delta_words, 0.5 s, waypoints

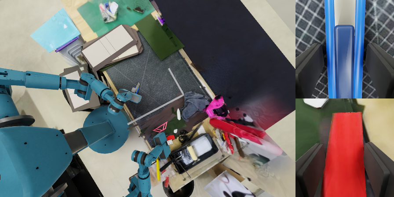R 146 858 -201, 48 86 16, 31 0 -95, 39. L -111 855 123, 7 98 18, 92 0 -38, 42. Camera 878, 0 99 11, 100 0 0

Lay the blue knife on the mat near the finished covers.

R up 4 tipaway 0 close 19 L near 2 tipaway 0 close 28
